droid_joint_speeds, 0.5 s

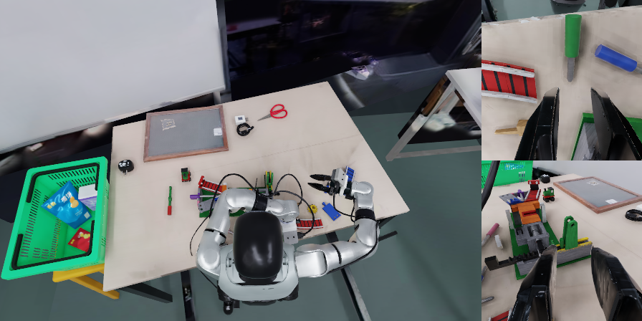R joints -31 -72 36 32 75 -14 80, 303 -207 176, 35 92 -18, 93 -36 0, 29. L joints -97 1 -93 6 -8 20 -72, 175 -104 53, -1 1 -100, -15 99 1, 24. Camera -153 31 1095, 51 2 -86, -1 -100 -2

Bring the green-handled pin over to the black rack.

[0.00, 0.00, 0.00, 0.00, 0.00, 0.00, 0.00, 0.64, 0.16, -0.02, -0.06, 0.27, 0.03, -0.31, 0.04, 0.72]
